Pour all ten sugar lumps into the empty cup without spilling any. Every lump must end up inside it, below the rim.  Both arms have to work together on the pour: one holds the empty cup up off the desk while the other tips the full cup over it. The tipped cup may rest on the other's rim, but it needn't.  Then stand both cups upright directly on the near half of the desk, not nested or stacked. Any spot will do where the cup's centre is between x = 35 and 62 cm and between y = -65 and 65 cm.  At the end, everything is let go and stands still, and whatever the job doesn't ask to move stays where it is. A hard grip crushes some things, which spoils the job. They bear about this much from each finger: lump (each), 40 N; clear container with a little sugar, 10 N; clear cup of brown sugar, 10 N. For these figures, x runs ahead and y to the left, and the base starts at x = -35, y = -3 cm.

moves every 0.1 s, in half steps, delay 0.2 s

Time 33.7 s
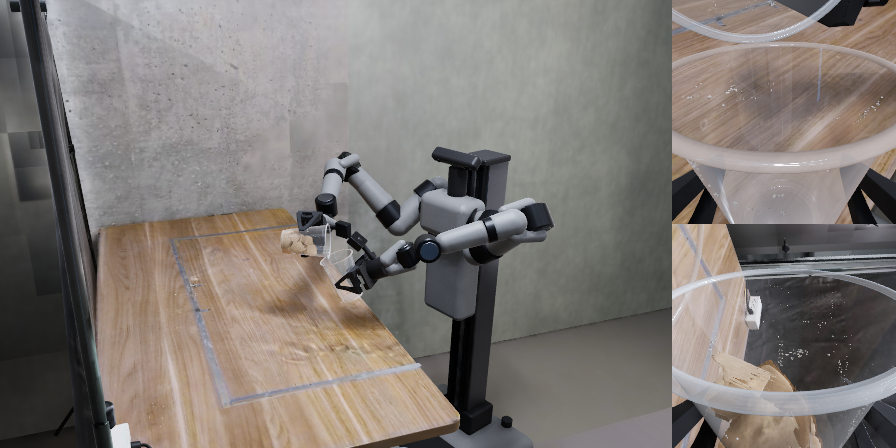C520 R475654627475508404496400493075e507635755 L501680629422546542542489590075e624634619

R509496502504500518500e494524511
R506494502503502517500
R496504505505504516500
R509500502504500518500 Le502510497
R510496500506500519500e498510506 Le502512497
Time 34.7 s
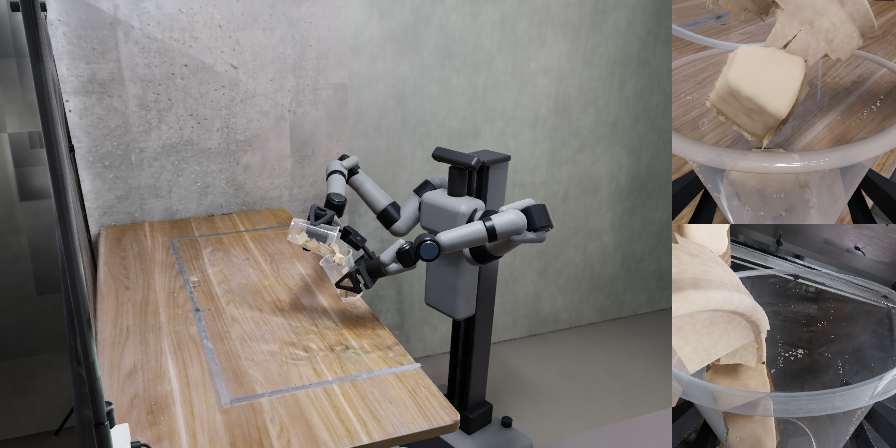C520 R480650627472503404530405488075e507637757 L501680629422547542542489590075e624635618

R504504501504500508500e498508503 L500494500
R502510501e496512505 L498494499
R496514502
R489514504
R490512503 L498496499
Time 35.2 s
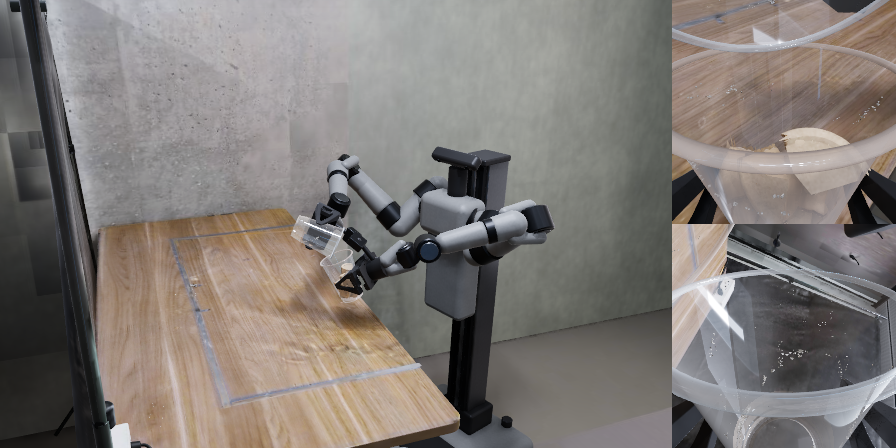C520 R482648627473502404537408488075e507637757 L502680629422547542542488590075e624635618

R496506502
R497504500
hold
hold
hold
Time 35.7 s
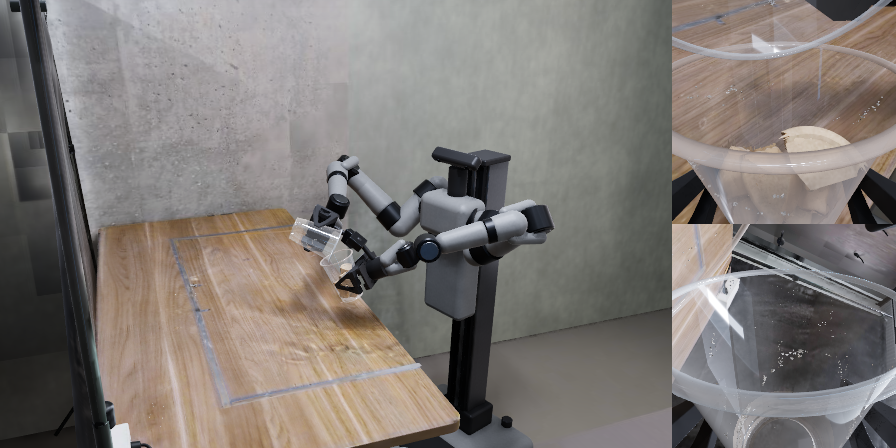C520 R481650627472503404536408487075e507638757 L501680629422546542542488590075e624635618

hold
hold
hold
hold
hold
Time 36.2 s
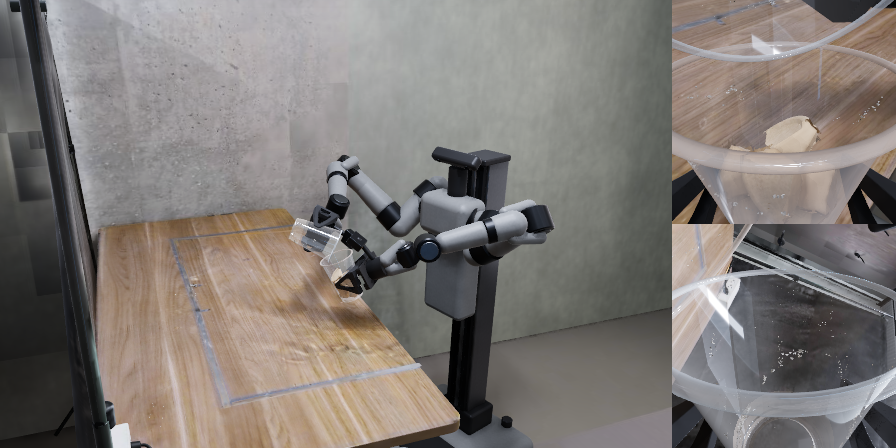C520 R481650627472503404536408486075e507638757 L501680629422546542542488590075e625635618

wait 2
R493498502498500489500
R485496504497500478500 L500498500502500504500
R481496506497498468500 L501498498501498508500
R482496507496498462500 L501498498502498511500
R481500509494498461500 L500498497502498511500
R483504510494496461500 L498502499500498510500
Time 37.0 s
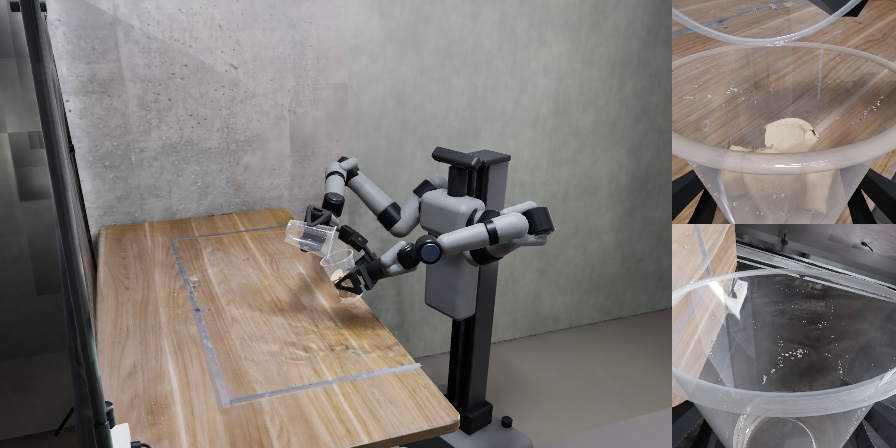C520 R477650628472506404520403488075e506640758 L501680628421544542542489590075e625637618

R483508513496496462500 L497502498500498510500
R485508514494498461500 L496500499502498511500
R488510513494498461500 L494500498502498511500
R488514513494498461500e501494508 L494502498502496511500
R487518515494498461500e501490508 L495504496502496511500
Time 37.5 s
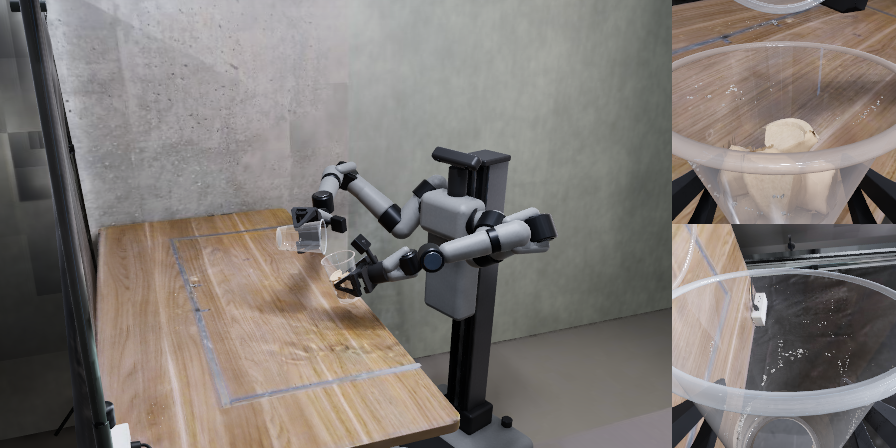C520 R472653631476512404486401491075e505644761 L501680628417537542543492590075e627641617

R488514516493498462500 L494504498502498511500
R497506515492496464500 L494504498502498511500
R489518519494498461500 L492504497500498510500
R490526517494498458500e500496510 L492506497500496510500
R491528516494498461500e501488506 L492506494500496510500e496518495
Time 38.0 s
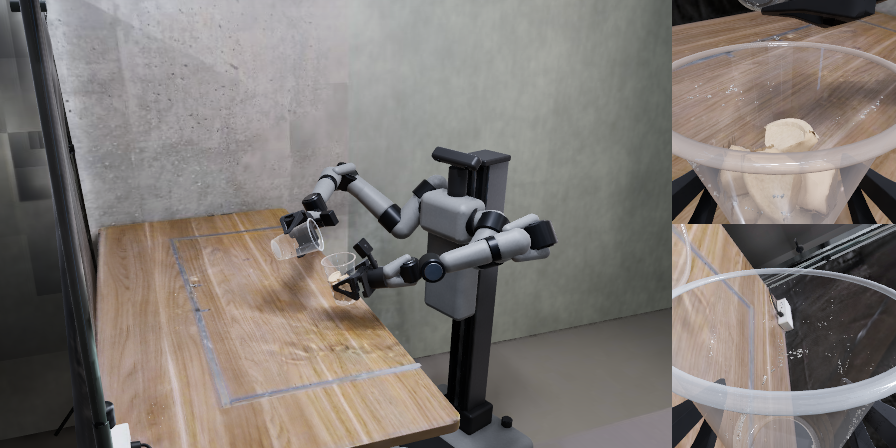C520 R469658634481515403454411495075e505646763 L500681628414528543543494590075e627644616

R494524515495498464500 L490506493502496511500
R503512512492496464500 L490508493502496511500
R497524518493498462500 L490512493501498508500
R493536520493500460500e500498507 L491508496500498510500
R493536517493500460500e499490502 L491508496500498510500
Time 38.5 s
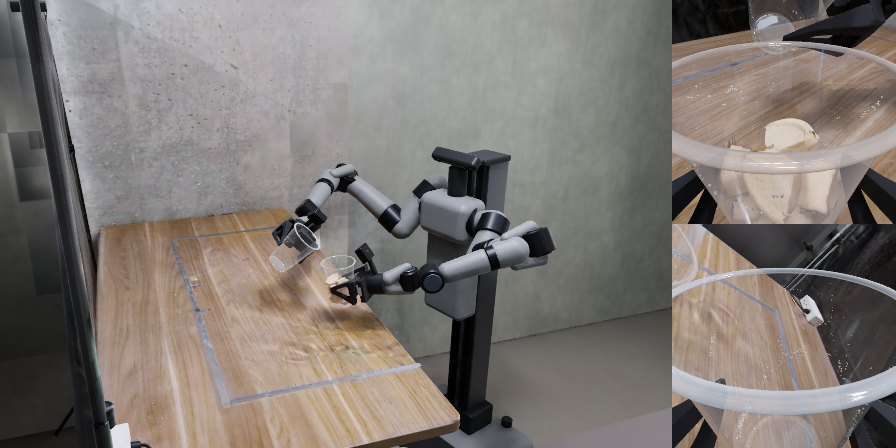C520 R466667639489517402425434497075e505648765 L498684627411520542542496591075e625649615

R500528513496498462500 L492508497502498511500e481494499
R507514508492496464500 L490510493501496508500e478486499
R500528513493498462500 L492516494
R497540515494498461500e497498498 L490506500
R495538514494500461500e496490495 L493510492
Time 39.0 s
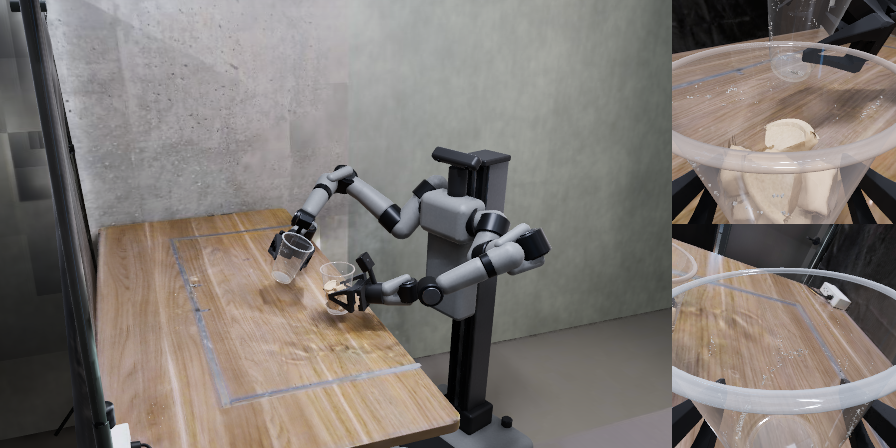C520 R465676642495516401408461499075e505649766 L496687626410514542542498591075e622650614

R502530507494498461500 L493514492
R513516500492496464500 L494516495e477484501
R502526504493498475500 L494514495e474480501
R499532504498500486500e496490485 L496512499
R500524503499500492500e494478481 L494502501
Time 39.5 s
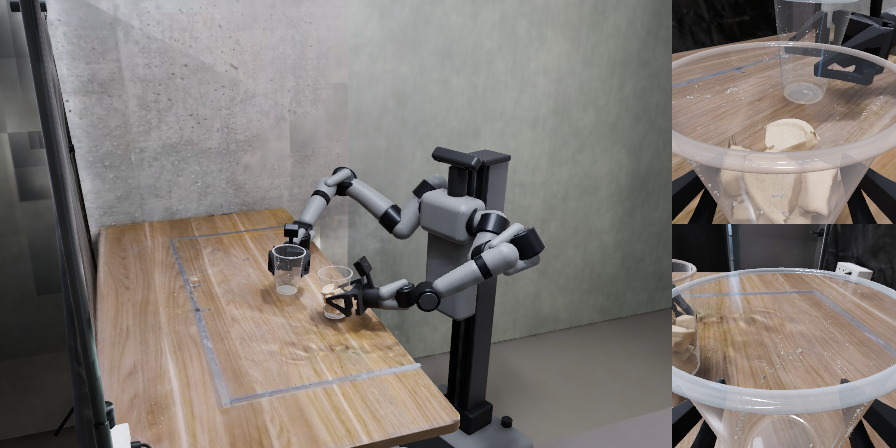C520 R464685645500513401400493499075e504651766 L495691625410513541541499591075e619649614

R507512498499498494500 L497506498
R509488492496496499500 L496502495e483484503
R502498497 L499504494e483480503
R501502498e498484486 L500506497
R501506498e497482480 L499502502
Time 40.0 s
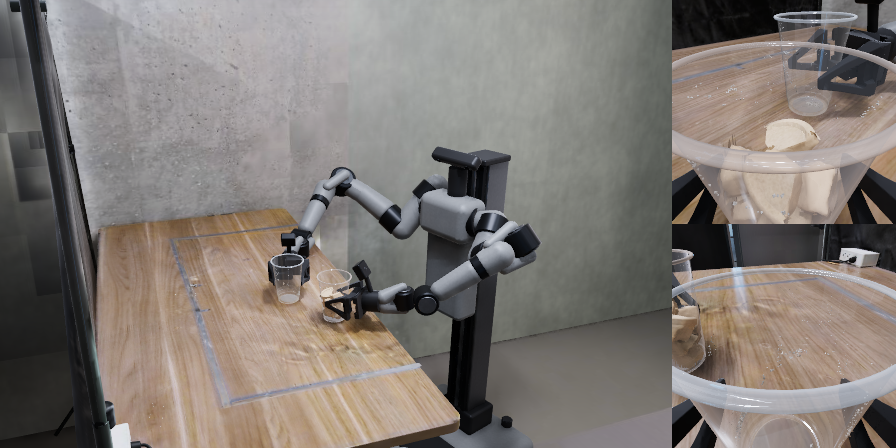C520 R463692646502513401400500498075e503650764 L494693625410513541541499591075e615647614

R504510498 L498504499
R508504493 L498506499
R504504498 L500506500e486490502
L501504498e489490502
L501506496
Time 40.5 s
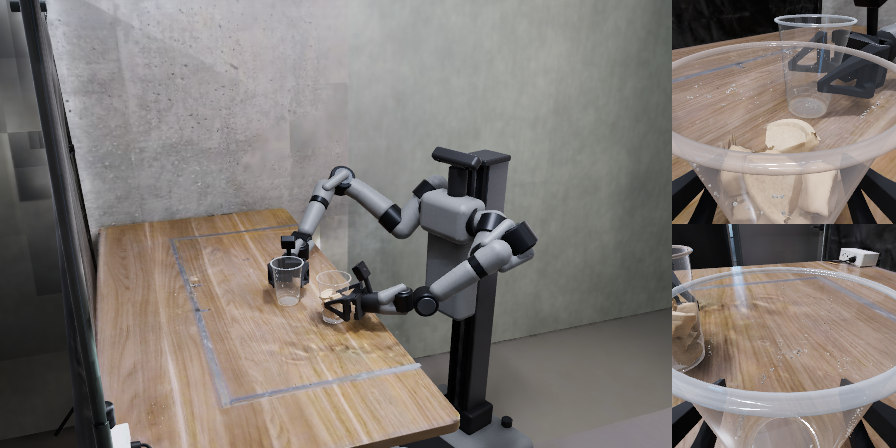C520 R463694646501513401400500498075e503649762 L494693626410512541542500591075e614646615

hold
hold
hold
hold
hold
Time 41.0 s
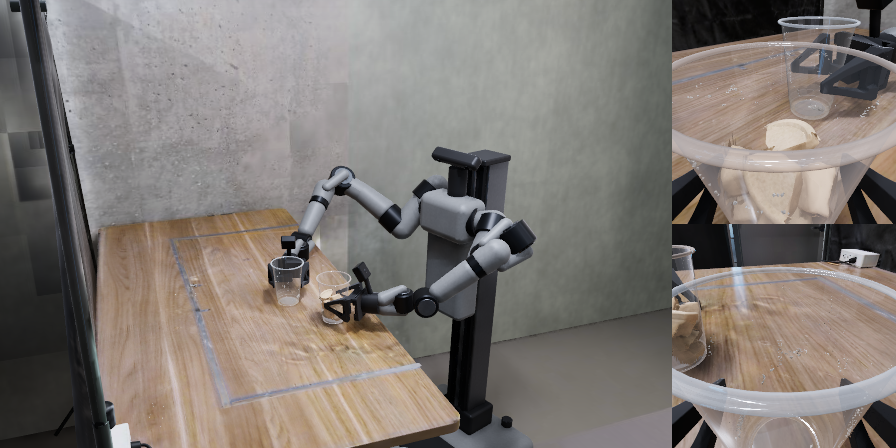C520 R463694646501512401400500498075e503649761 L494693625409512541541500591075e613645615

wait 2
R500498500500502500515 L503502500500500500515
R500498500500500500515 L503500500500500500515
R500498500500500500510 L500498500499500502510
R499496502 L500494500
R501494516e504482505 L514492495
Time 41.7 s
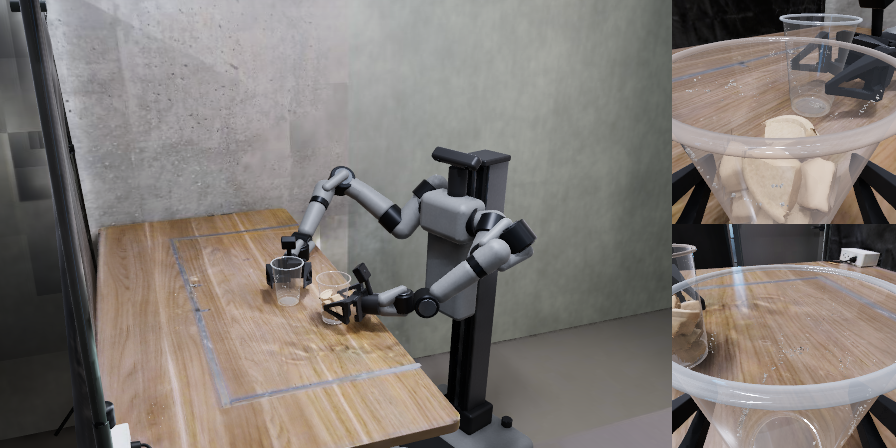C520 R463694646501512401400500499089e503649762 L494694625409513540540499592089e614645615

R499490532e506480519 L528490489e522486501
R499480549 L547484480e544486500
R498462556 L554468478
R496458566 L559454481499506504500
R498454566 L562452484500506503500
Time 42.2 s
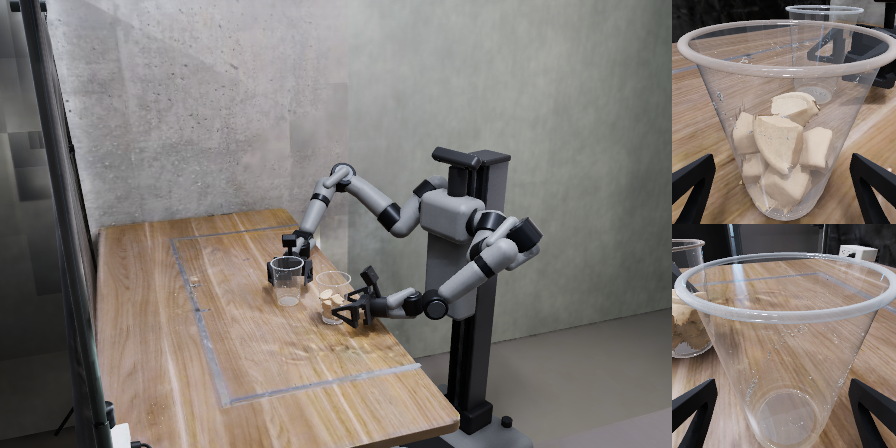C520 R464694654501513401400501499089e505647767 L500695621408514538538499593089e618644615

R498438553 L552438491499508504500
R497432540 L538432496499508504500
R501450518 L519450504499508504500
R502474504 L506472512499508504500e519508501
R504494498 L503490517499510502500e508512499
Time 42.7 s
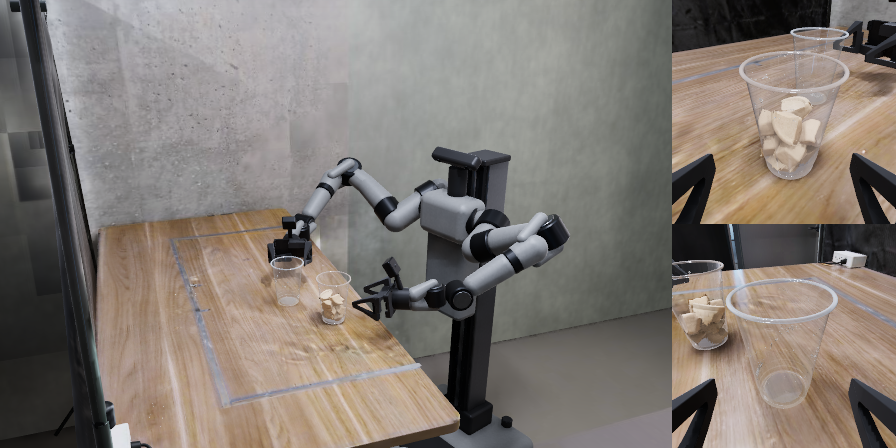C520 R462683668500512401400500500089e510646781 L513683614408513536537499593089e634642617

R503498500 L504498515502508501500
L505500514500508500500
L505498514500508500500
L503496510
R501496498 L501498506
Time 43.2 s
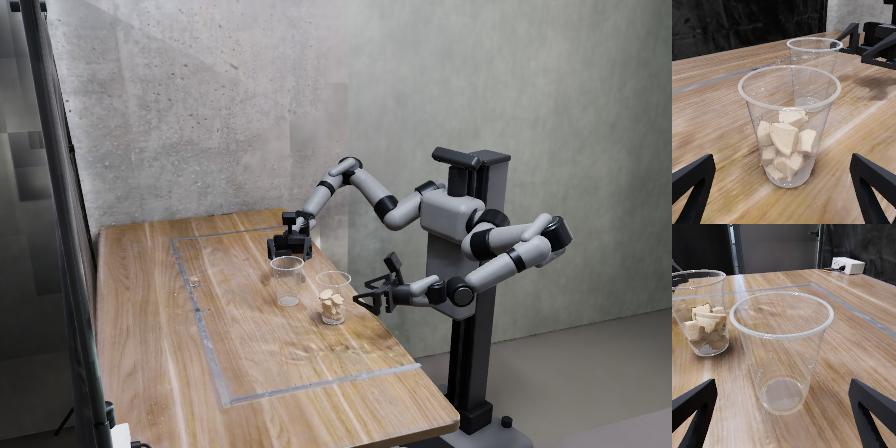C520 R463683667501512401400500499089e511646783 L513683615409512539539500592089e636643617

hold
hold
hold
hold
hold
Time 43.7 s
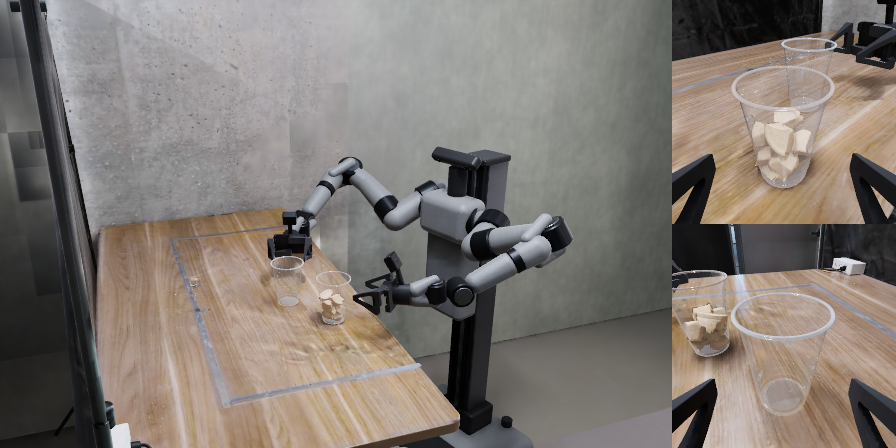C520 R463683667501512401400500499089e511646783 L513683616409512540540500592089e636643617

hold
hold
hold
hold
hold
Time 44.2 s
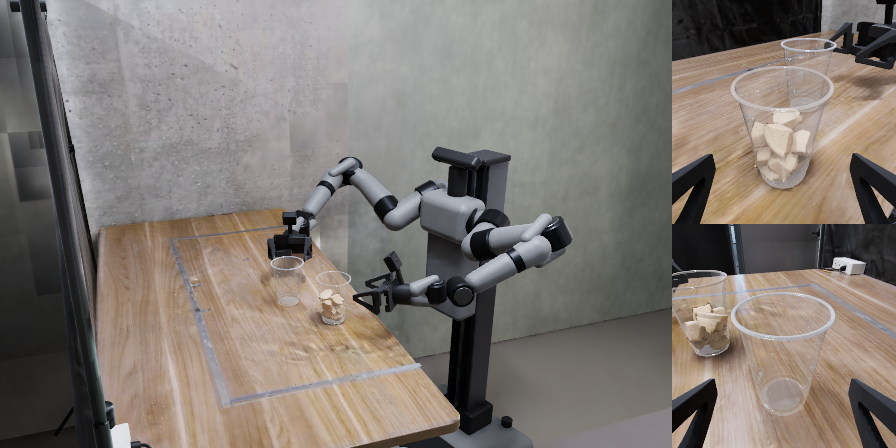C520 R463683667501512401400500499089e511646783 L513682616409512540540500591089e636643617

hold
hold
hold
hold
hold
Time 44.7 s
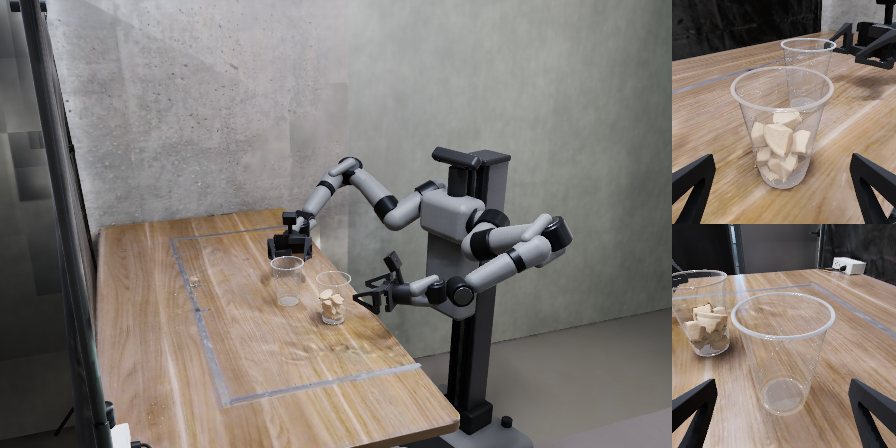C520 R463683667501512401400500499089e511646783 L513682616409512540541500591089e636643617

done
